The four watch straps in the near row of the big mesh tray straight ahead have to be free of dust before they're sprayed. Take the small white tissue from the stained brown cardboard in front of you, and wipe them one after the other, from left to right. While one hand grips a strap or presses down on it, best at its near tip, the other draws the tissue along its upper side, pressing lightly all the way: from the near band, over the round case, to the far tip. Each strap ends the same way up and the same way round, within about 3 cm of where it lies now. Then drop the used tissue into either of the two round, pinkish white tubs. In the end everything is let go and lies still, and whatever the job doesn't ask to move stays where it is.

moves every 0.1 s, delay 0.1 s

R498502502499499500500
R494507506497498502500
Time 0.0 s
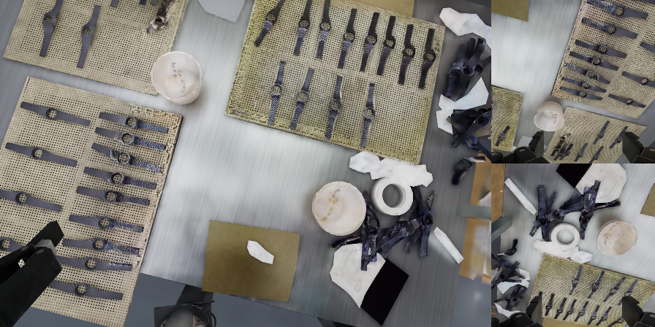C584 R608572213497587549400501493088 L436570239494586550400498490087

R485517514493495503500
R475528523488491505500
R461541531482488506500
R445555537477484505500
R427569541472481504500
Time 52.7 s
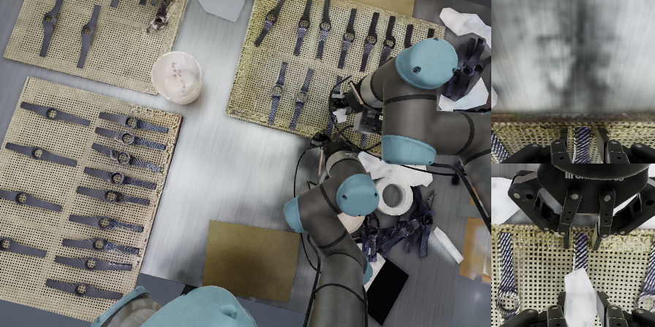C584 R574658305502600510402500521037 L570672291516580558404500527036

R496505486492500502490 L499501499500500500464
R496503487494500501490 L499501499500500500464
R496502487496500501490 L499501499500500500464
R496501487497500501490
R497500489 L500502499500500500475
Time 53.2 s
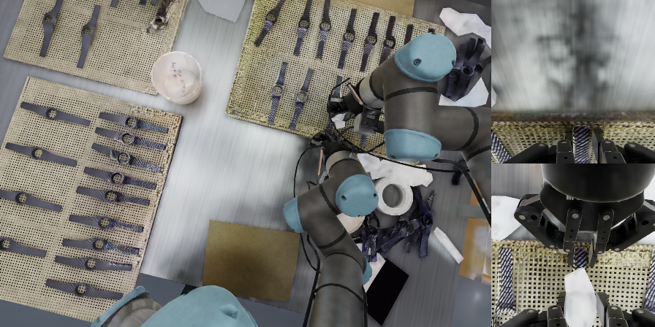C584 R572659301500600501402500521037 L570672291516579559404500527021

R497498490 L500501499499500500484
R497497491 L500501499499500500484
R497496492 L500501499499500500484
R497496492
R497496493
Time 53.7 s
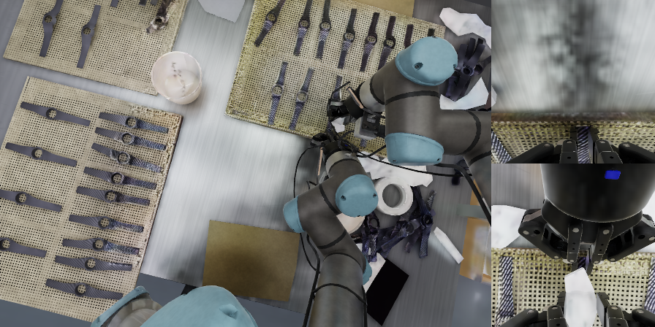C584 R572659298500600500402500521037 L570671291516579559404500526016

R497496493
R497497494
R497498495
R498498496
R498498496
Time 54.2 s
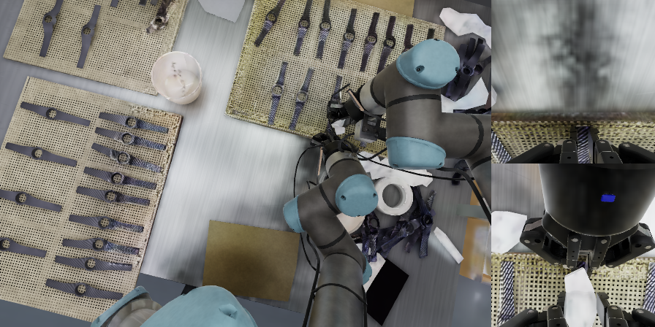C584 R571658296500600500402500521037 L570671291516579559404500526016

R498497497
R498497497
R498497497
R498497497
R498497497 L500500499
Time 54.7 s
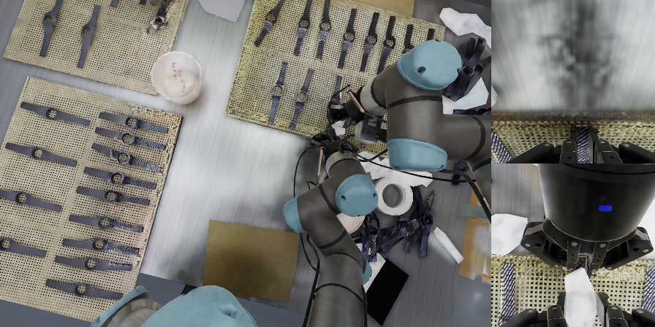C584 R571657296500600500402500521037 L570671291516579559404500526016

R498497497
R498497497
R499497496
R499497496
R499498497
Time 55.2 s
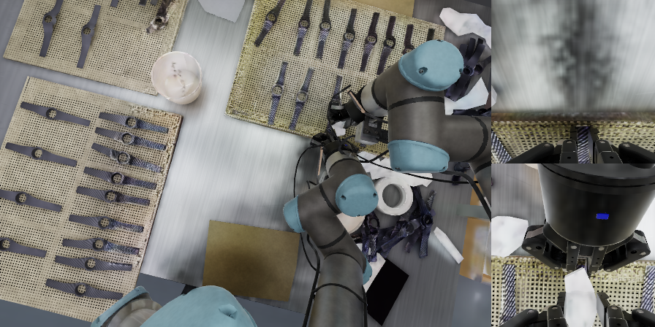C584 R571656295500600500402500521037 L570671291516579558404500526016

R499498498
R499499498
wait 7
R500504503
R501507505
R502510509
R504513514
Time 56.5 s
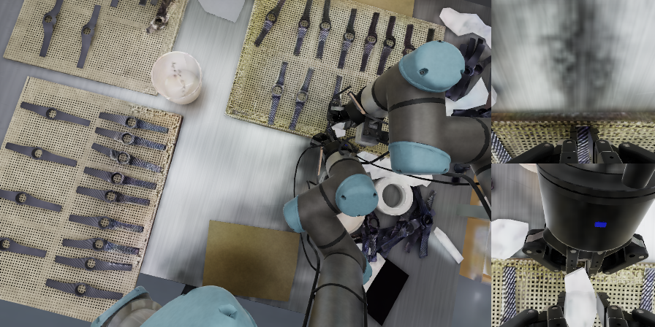C584 R570655294500600500402500521037 L570671291516580558404500526016

R505513516
R505515516
R505517516
R504517513
R504519511
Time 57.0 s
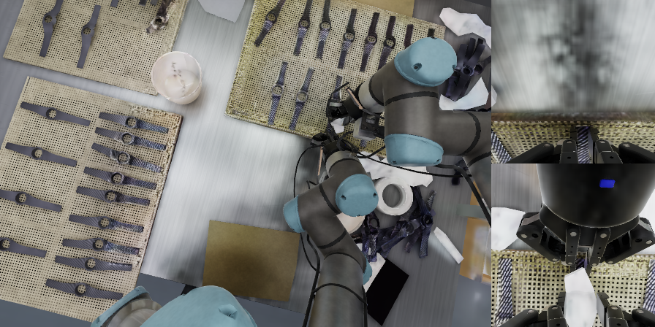C584 R571659298500600500402500521037 L570671291516580558404500526016

R503521509
R503520507
R502521506
R502521505
R502519506
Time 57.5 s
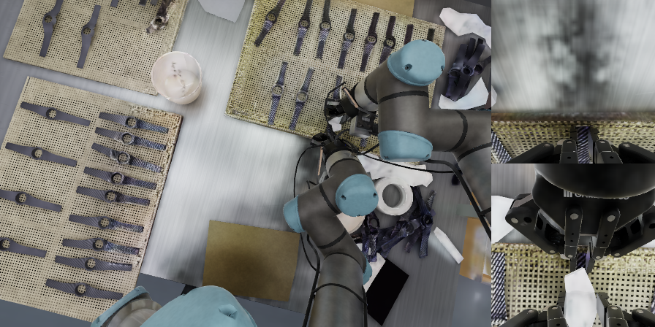C584 R572664301500600500402500521037 L570671291516580558404500526016

R503517506
R504513509501500499490
R504508512
R505505515503500499490
R506503517503500499490
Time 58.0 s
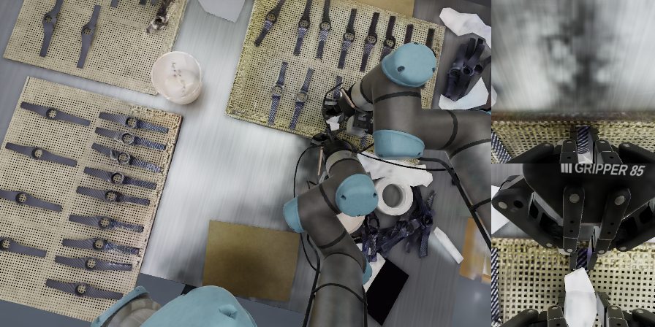C584 R572668303500600501402500521037 L570671291516580558404500526016

R506502518503500499490
R507500519503500499490
R507499520503500499490
R507498521504500499490
R507499522504500499490
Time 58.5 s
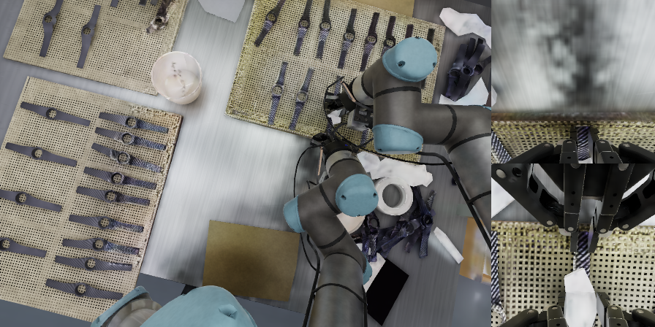C584 R574668308501600504402500521037 L570671291516580558404500526016

R508500524504500499490
R508501525504500499490
R508501525505500499490
R508501526505500499490
R507502525505500499490
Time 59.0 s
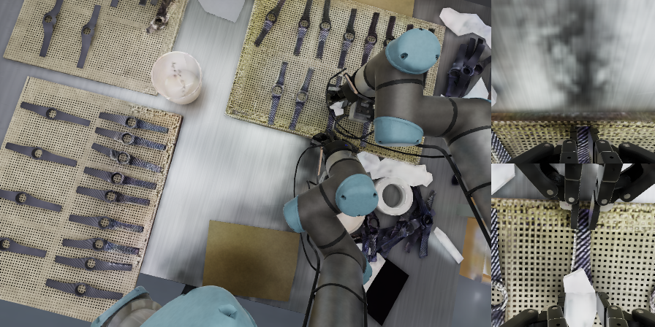C584 R575667314502600508402500521037 L570671291516580558404500526016

R507503524504500499490
R506504523504500499490
R506505523504500499490
R506506522504500499490
R506507523504500499490
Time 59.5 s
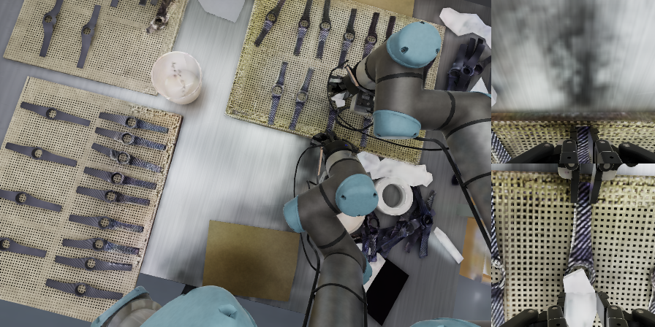C584 R577667321502599513402500521037 L570671291516580558404500526016

R506507523504500499490
R506506524504500499490
R506505525504500499490
R506505525504500499490
R506504525504500499490
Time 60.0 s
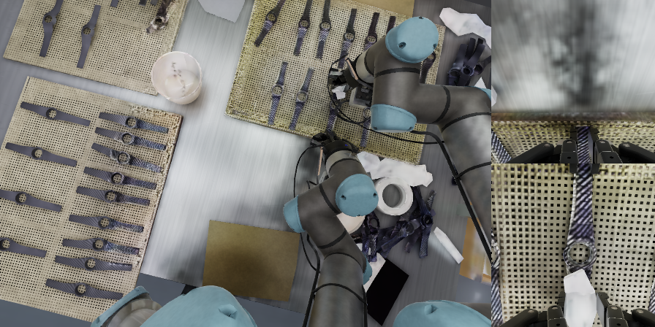C584 R578668328503598517402499521037 L570671291516580558404500526016

R506503526504500499490
R506503526504500499490
R505503520503500499490
R505503520503500499490
R505503521503500499490
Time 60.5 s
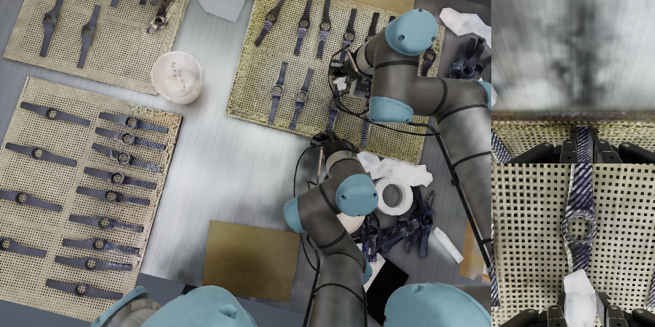C584 R579668335504598521402499521037 L570671291516580558404500526016

R506503522503500499490
R506501521 L500499499
R505498518 L500497499
R504493513 L500497499
R504489508 L500497499
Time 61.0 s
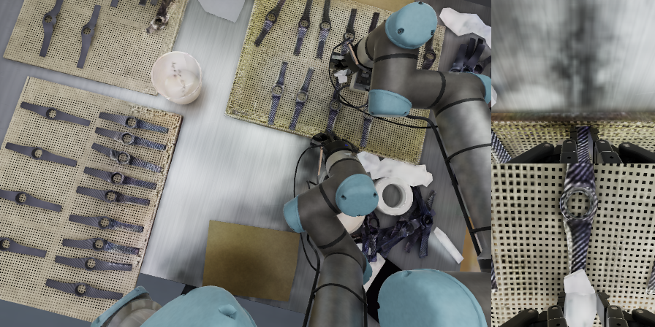C584 R580668341505597524402500521037 L570671291516580558404500527016

R504487503 L500497499500500500520
R504485499 L500497500500500500520
R505484495 L501493500500500500520
R506481493499500500490 L503491500500500500520
R507482490 L506489499500500500517
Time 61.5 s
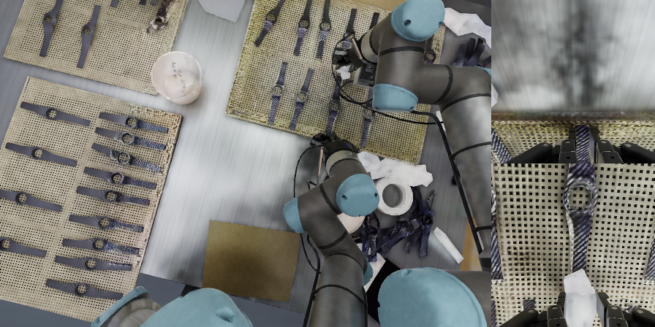C584 R581664342505597524402500521037 L569671291516580558404500527027

R507483487 L510489499
R508484485498500500490 L514489498
R508485483 L517491498
R507488486498500500490 L515493498
R507490485498499500490 L517494497
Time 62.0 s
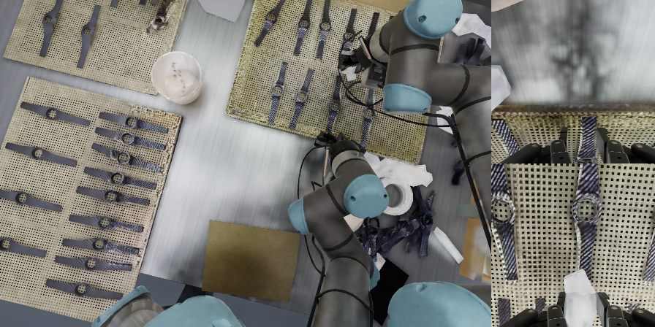C584 R583659338505597522402500521037 L572668290516580558404500527036

R508490484497499501490 L519495497
R507492485 L518496497
R508492483 L520497497
R509492482498500500490 L521498497
R509492481498500500490 L522500497
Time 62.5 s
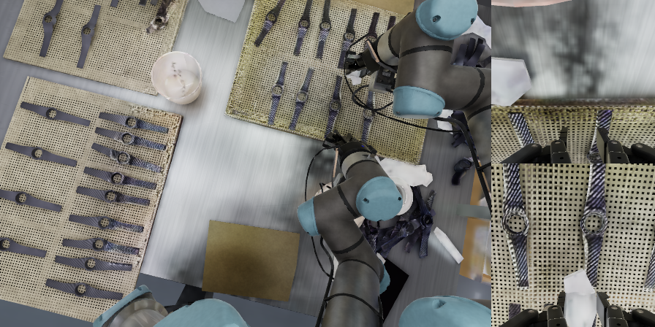C584 R585657333504598520402500520037 L577666289516580558404500527036

R509492480497500500490 L523501496
R510493479 L523501496
R510494479497500501490 L523501496
R508495482 L520501497
R508495483 L518502497
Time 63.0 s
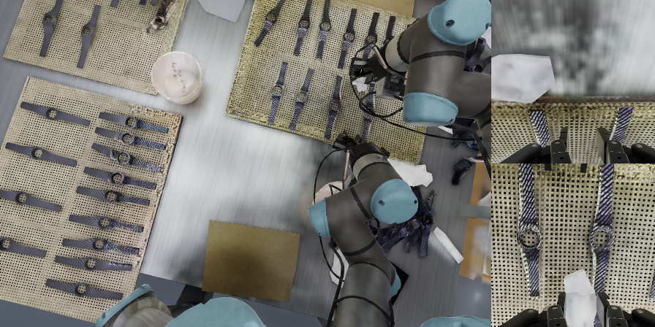C584 R587655327504598517402500520037 L584665288516580558404500527036

R507496484498499500490 L517502497
R507496485 L516502497
R507497486 L515502498
R507497487498500500490 L514502498
R506497488 L513502498
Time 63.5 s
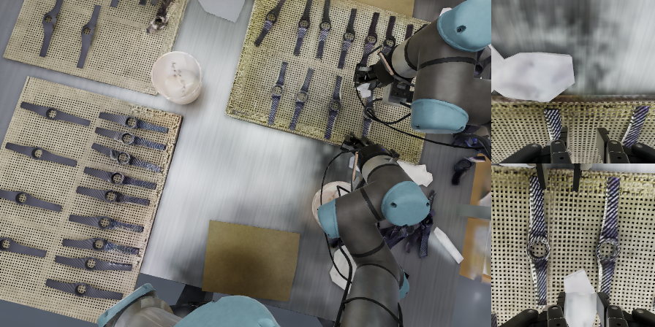C584 R589653322503599515402500520037 L589665287516580558404500527036

R505498491 L510502498
R505498492 L509502499
R504499492 L508503499
R504499492499499500490 L508503499
R504498493 L508503499
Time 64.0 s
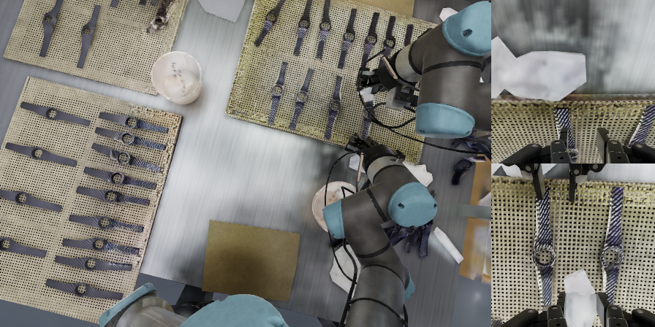C584 R590653319503599514402500520037 L591665287516580558404500527036

R504498493 L508502499
R504498494 L507502499
R504499494499500501490 L506502499
R503499495 L506502499
R503499495 L505503499
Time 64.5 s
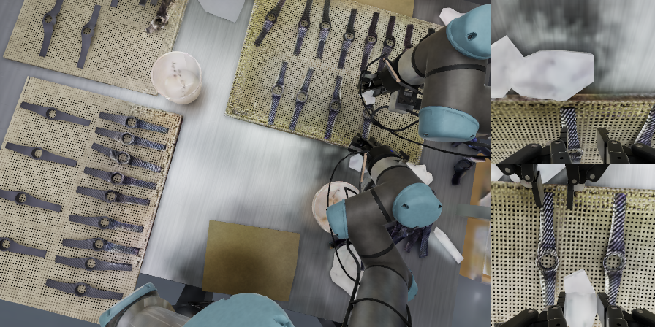C584 R591652317503599513402500519037 L593665286516580558404500527036

R503499496 L505503499
R503499496 L505503499
R503499496 L504502499
R503499496 L504502500
R503499496 L504502500
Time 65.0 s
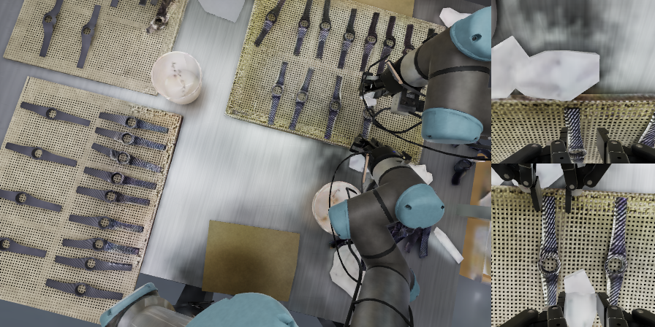C584 R592652316502599513402500520037 L595665286516580558404500527036

R503499497 L504502500
R502499497499500500490 L505503500
R502499497 L505503499
R502499497 L505503499
R502499497 L504502499
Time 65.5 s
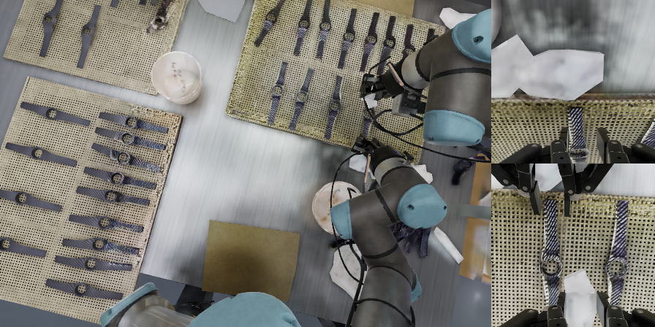C584 R592652314502599512402500520037 L596665286516580558404500527036

R502499498 L503502500
R502499499 L502502500
R502500499 L501502500
L501503500
L501502500
hold
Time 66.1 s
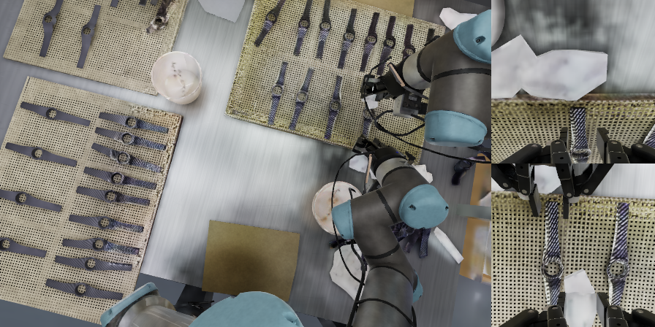C584 R592652314502599512402500520037 L596666286516580558404500527036

hold
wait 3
R505502498502500499490 L500502499
R509504495504500499490 L500505498
R514506492506500499490 L500508498501499500500
R517507491508500498490 L499510497
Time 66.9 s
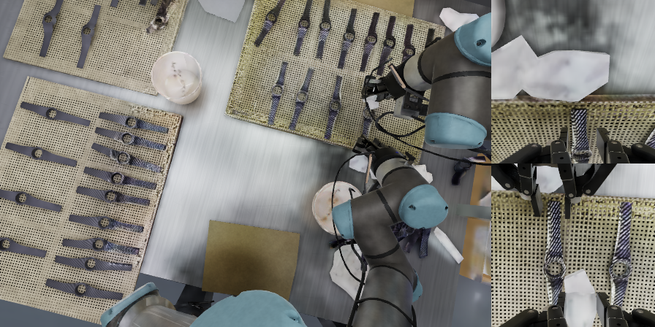C584 R594652313502599513402500520037 L597666286516580558404500527036

R517507491508500498490 L499510497
R517508489507500499490 L499510497
R516508487506500499490 L499509498
R516508485505500499490 L499509499
R512507487504500499490 L499508499
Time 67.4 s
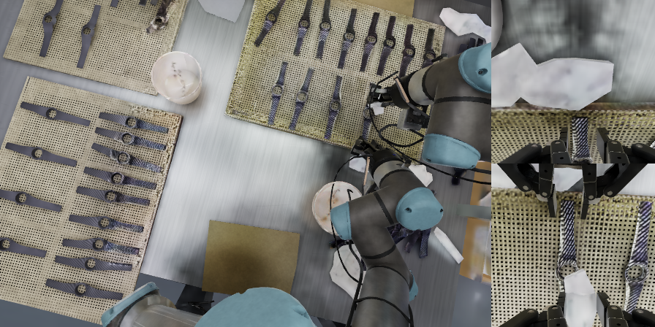C584 R599655310504598520402500520037 L597669285516579559403500526036

R509507485501500500490 L499507499
R506508483498500501490 L499507499
R504508482496500501490 L499506500
R501508480493499502490 L499505500
R499509478489499502490 L499504500
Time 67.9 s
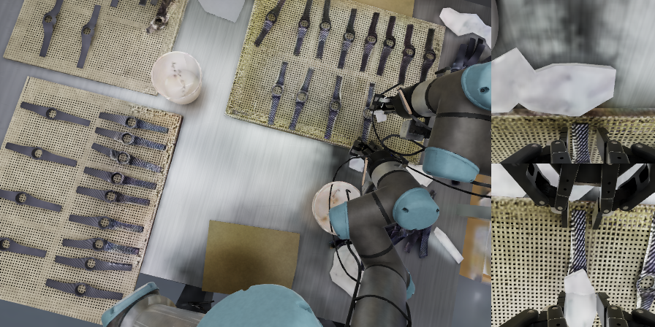C584 R601657306504598521402500520037 L597671285516579559403500526036

R497508480489499502490 L499504500
R496507479487500503490 L499503500
R495506480487500503490 L499502500
R495507480487500503490
R496507485489500502490
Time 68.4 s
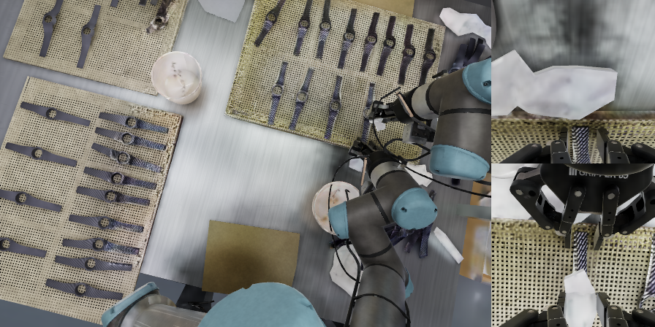C584 R601658300502600510402500519037 L597672285516579559403500526036

R496505486492500501490 L499501500499500500464
R497503487494500501490 L500501500499500500464
R497501487496500501490 L500501500499500500464
R496500487497500501490
R497499489 L500501499499500500474
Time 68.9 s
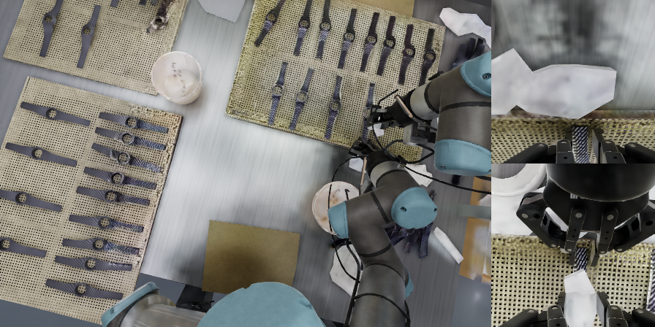C584 R600660295500600502402500519037 L597672285516579559403500526021

R497498490 L499499498500500501484
R497498491 L499499498500500501484
R497497492 L499499498500500500484
R497496493 L499499499
R498496493
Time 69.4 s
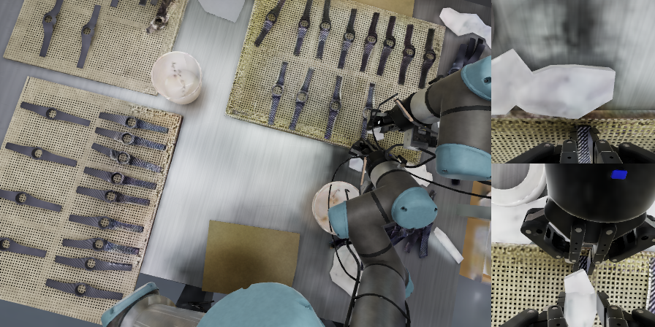C584 R599659292500600500402500519037 L596672285515580559403500526016

R498496494
R498497494
R498498495
R498498496 L500498499
R498498496
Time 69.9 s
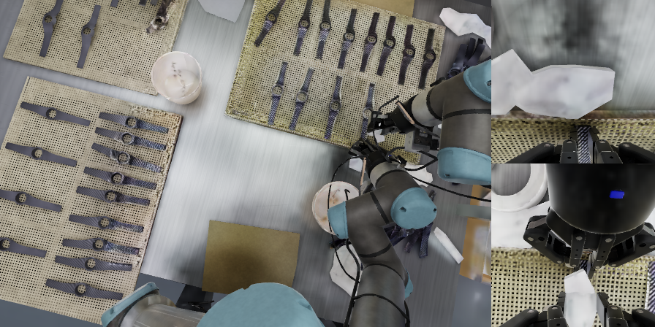C584 R599658291500600500402500519037 L596672285516579559403500526016

R498497497
R498497497
R498497497 L500498499
R498497497 L501498500
R498497497 L501498500
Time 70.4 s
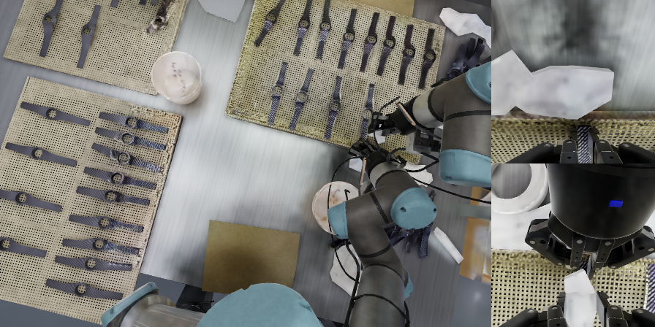C584 R599657290500600500402500519037 L596672285516580559403500526016

R498497496 L501498500
R498497496 L501498500
R498497496 L501498500
R498497497
R498498497
